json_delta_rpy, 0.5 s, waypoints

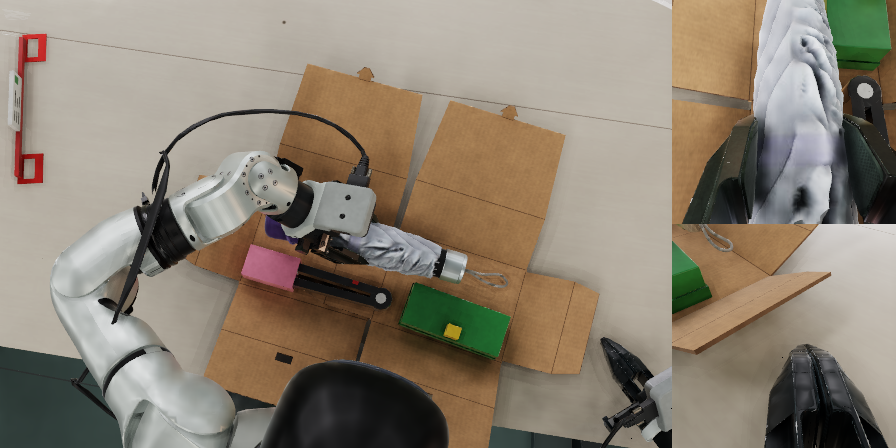R 229 -251 32, 63 70 -34, 75 -67 0, 0. L 251 49 57, 2 -76 -65, -100 -5 3, 41. Camera 77 26 922, 21 7 -98, 33 -95 0

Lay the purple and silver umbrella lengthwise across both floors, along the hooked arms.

{"right": {"position": {"x": -0.1, "y": 0.2, "z": 0.0}, "rotation": {"roll": -0.1, "pitch": 0.0, "yaw": -0.1}}, "left": {"position": {"x": 3.2, "y": -3.1, "z": 0.0}, "rotation": {"roll": -1.3, "pitch": -1.4, "yaw": 0.0}, "grip": 0.00}}
